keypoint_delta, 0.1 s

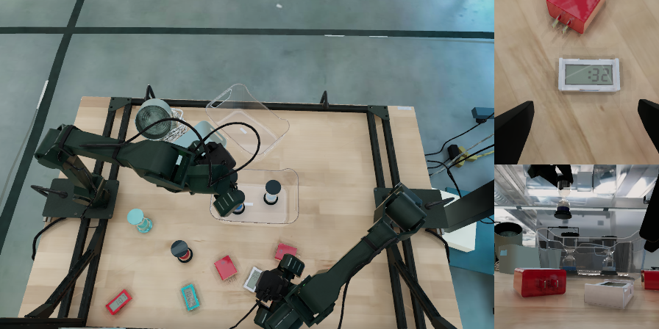R 64 953 78, -45 86 24, 46 0 89, 78. L -38 763 320, 52 78 35, -55 -1 83, 46. Camera 1014, 1 91 42, 100 -1 0

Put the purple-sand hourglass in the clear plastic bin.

R500500500498500496502500504 L551510502544500438486499510
